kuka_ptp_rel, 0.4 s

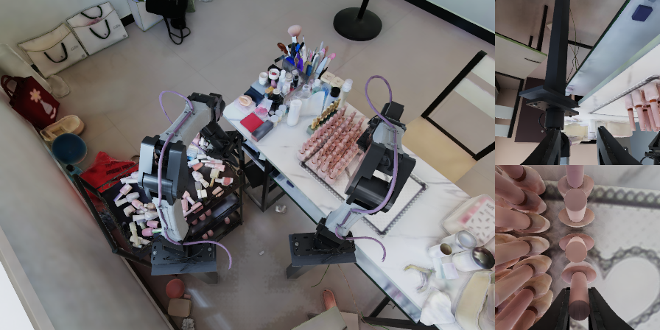R joints -33 95 63 -39 5 12, 298 -438 205, 24 -25 -94, -72 -70 1, 12. L joints -19 106 85 -79 36 -74, 257 35 259, -33 -51 -79, 85 -53 -2, 25. Camera -176 21 1067, 46 -2 -89, -6 -100 -1

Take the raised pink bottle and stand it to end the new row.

R: PTP_REL {A1 -0.04, A2 0.30, A3 -0.37, A4 0.71, A5 -0.02, A6 -0.05}
R: GRIP(0.0)
L: GRIP(24.8)
